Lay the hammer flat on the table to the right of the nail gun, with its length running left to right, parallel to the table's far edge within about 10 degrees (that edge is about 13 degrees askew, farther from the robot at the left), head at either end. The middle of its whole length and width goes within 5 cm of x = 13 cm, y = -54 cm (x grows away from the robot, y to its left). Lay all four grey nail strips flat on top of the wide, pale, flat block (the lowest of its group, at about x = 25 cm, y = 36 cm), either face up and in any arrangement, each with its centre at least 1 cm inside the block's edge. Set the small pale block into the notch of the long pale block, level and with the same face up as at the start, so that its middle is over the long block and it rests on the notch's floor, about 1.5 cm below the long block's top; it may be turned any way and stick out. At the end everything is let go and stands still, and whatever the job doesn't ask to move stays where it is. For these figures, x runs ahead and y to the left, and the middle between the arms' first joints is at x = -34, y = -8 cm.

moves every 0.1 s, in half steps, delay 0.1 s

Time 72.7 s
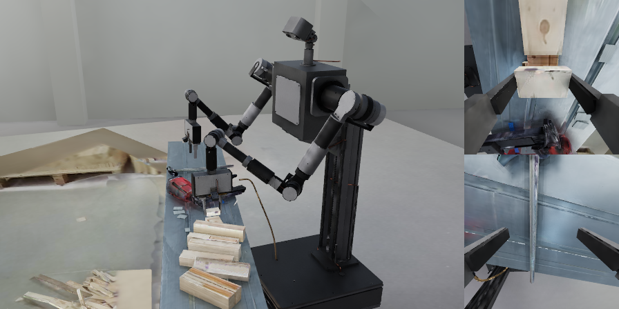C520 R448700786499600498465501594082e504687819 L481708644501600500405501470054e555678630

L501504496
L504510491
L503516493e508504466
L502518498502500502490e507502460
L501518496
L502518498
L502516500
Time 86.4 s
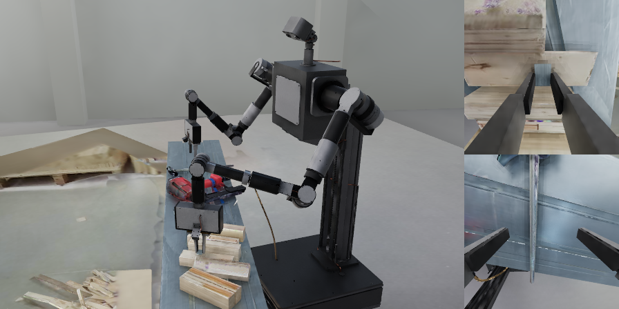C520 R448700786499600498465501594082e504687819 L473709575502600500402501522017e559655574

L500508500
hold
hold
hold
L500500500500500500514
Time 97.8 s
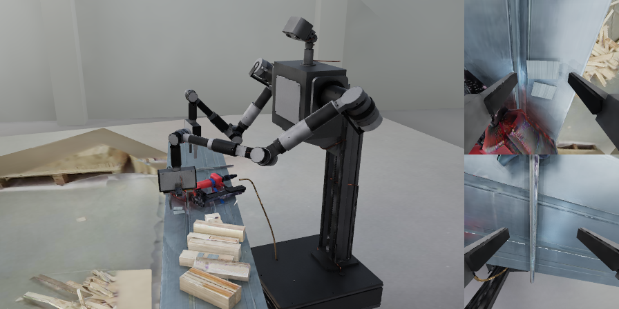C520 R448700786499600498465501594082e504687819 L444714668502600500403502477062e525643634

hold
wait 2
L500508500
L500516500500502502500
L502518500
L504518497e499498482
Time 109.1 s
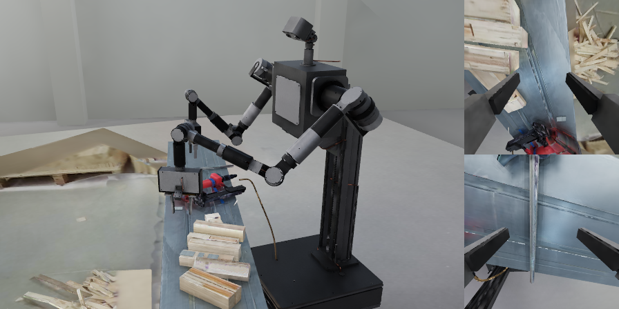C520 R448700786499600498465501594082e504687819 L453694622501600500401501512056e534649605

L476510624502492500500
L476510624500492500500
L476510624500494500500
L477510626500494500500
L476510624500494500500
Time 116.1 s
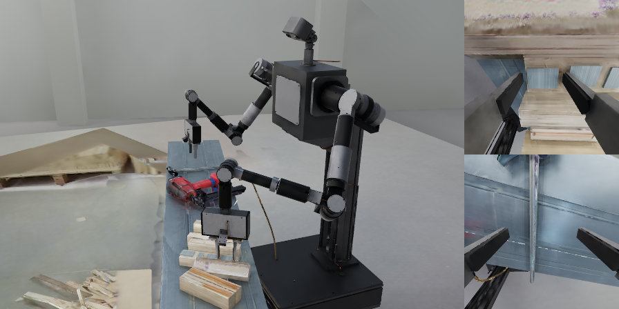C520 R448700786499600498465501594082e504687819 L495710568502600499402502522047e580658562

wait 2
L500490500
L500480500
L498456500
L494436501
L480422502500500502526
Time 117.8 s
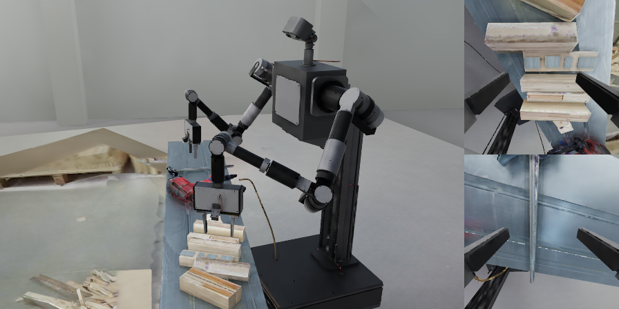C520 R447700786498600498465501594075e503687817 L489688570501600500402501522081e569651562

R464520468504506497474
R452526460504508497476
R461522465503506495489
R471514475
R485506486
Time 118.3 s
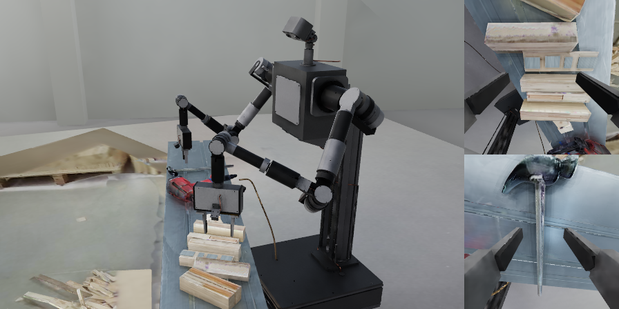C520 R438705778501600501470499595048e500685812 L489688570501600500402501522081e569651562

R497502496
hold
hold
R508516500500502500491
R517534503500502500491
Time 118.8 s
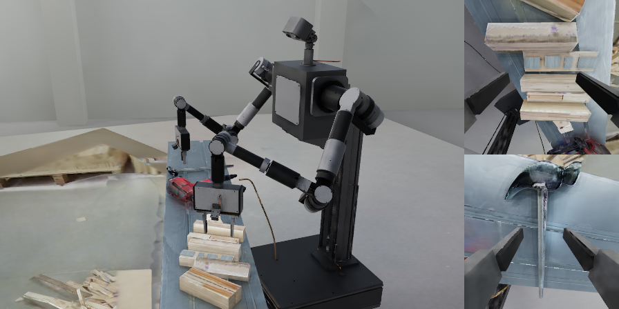C520 R438707777501600501470499596042e500685811 L489688570501600500402501522081e569651562

R519548505
R515554505
R509544504
R504532501
R502516500500500500461
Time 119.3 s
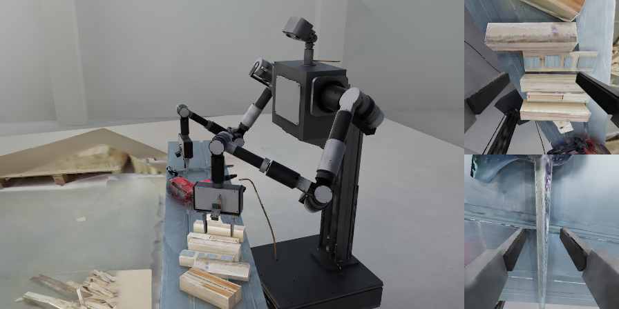C520 R440718778501600501471499596040e507688813 L489688570501600500402501522081e569651562

R502504500500500500461
R500500500500500500486
R500500500500500500486
R500500500500500500486
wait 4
R500486500500496500490
R500474502500494500490
R498474500500480500490
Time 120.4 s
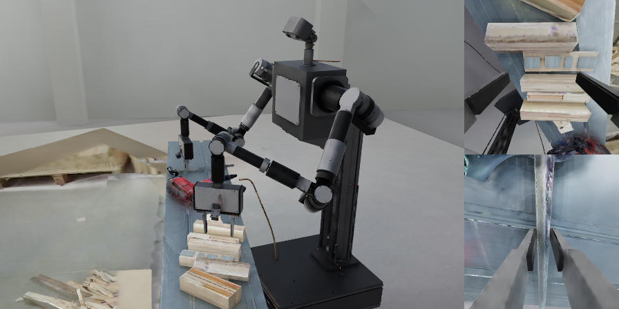C520 R441717778502600501468499595015e506688814 L489688570501600500402501522081e569651562

R496478499500466502490
R494482499500466502490
R492486500500468500490
R489490498500470500490
R489492498500472500490
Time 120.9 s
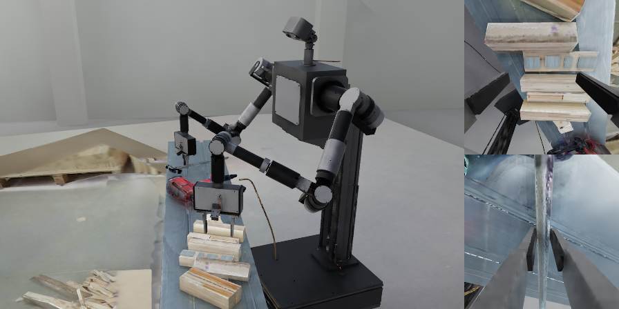C520 R440713777501600501443500582015e502686817 L489688570501600500402501522081e569651562

R491494498500470500490
R489494498500468500490
R487496498500464500490
R487496496500462502490
R485498497500454502490
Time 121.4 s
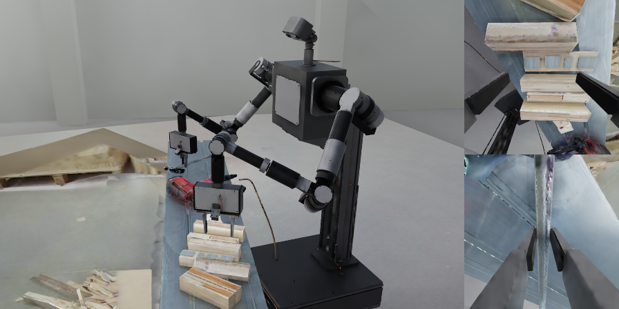C520 R438711776501600501418500558015e496683821 L489688570501600500402501522081e569651562

R483498495500448500490
R483498495500452500490
R483500497500456500490
R486502499500462500490
R487502496500466502490
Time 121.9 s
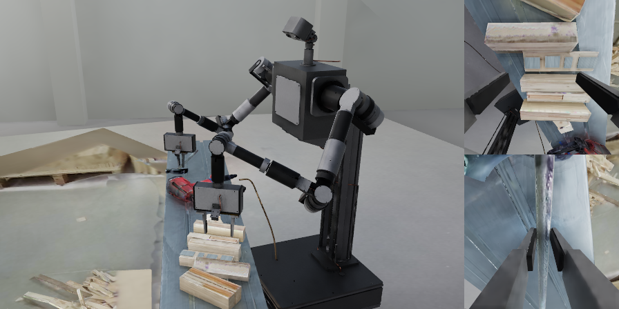C520 R434712775501600501402501517015e491680825 L489688570501600500402501522081e569651562

R489504496500470502490
R491506498502472500490
R491510498502470500490
R491512498500470500490
R494522499500480500490
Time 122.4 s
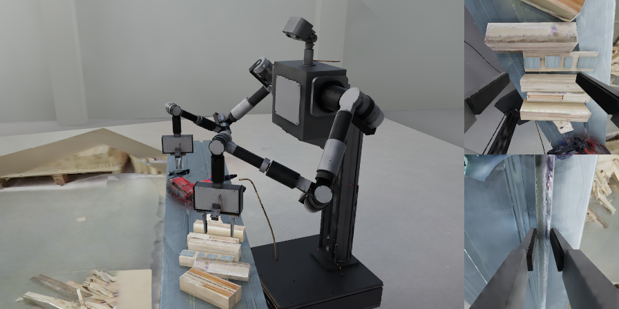C520 R432714774501600502400501491015e489678828 L489688570501600500402501522081e569651562

R496530501500488500490
R500524502500494500490
R500516502
R500506500
hold
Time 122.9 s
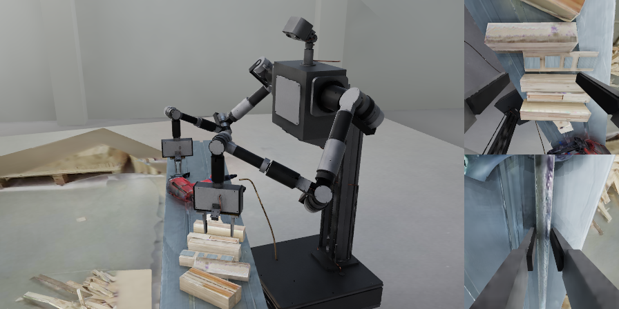C520 R431718774500600501401500483015e490678829 L489688570501600500402501522081e569651562

hold
hold
R498500500500500500516
R500500500500500500516
R500500500500500500507
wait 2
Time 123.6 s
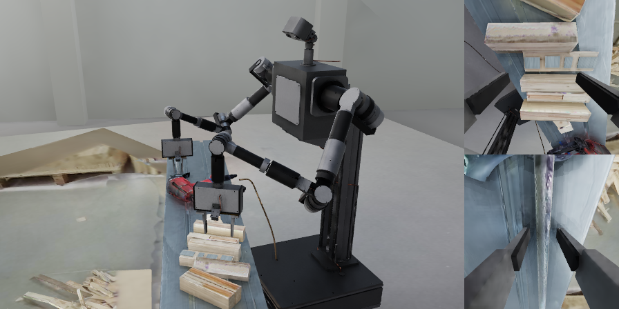C520 R431718774500600501401500483031e489678829 L489688570501600500402501522081e569651562

hold
R500490500500500500507
R500478500500500500507
R500454500500500500526
R498432498500500500524
R496414499498500502527
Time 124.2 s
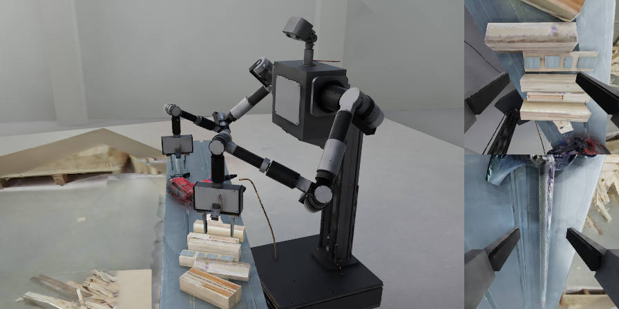C520 R432710775501600502401501483062e486676828 L489688570501600500402501522081e569651562

R498406498498500502521
R498428498500500500506
R495450497
R498474498
R498492500
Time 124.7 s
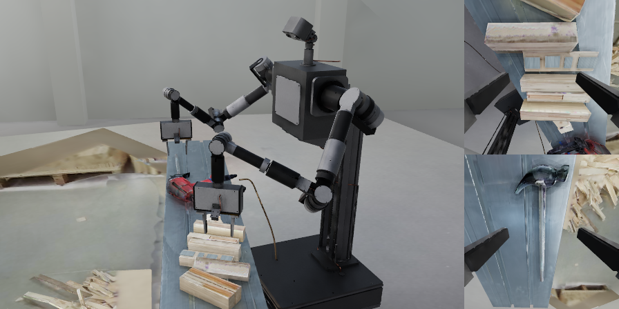C520 R431694775500600501401501483083e480671825 L489688570501600500402501522081e569651562

hold
hold
hold
hold
hold
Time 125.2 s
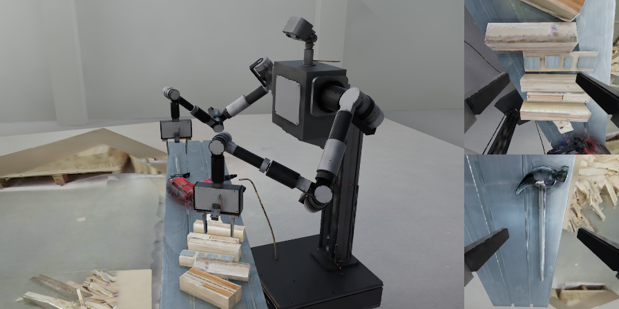C520 R431694775501600501401501483083e479671825 L489688570501600500402501522081e569651562

hold
hold
hold
hold
hold
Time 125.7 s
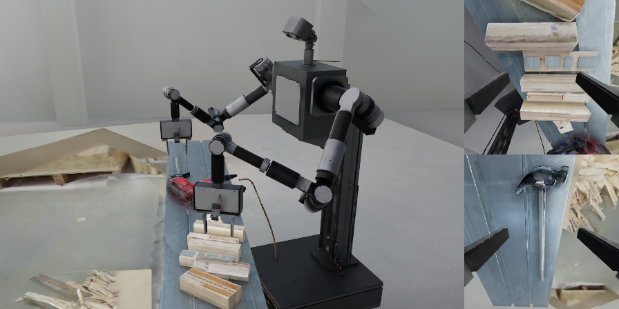C520 R431694774501600501401501483083e479671825 L489688570501600500402501522081e569651562

hold
hold
hold
hold
hold
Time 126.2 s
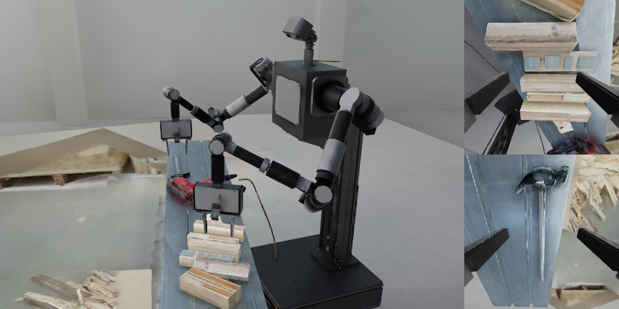C520 R431694774501600501401501483083e479671825 L489688570501600500402501522081e569651562

done
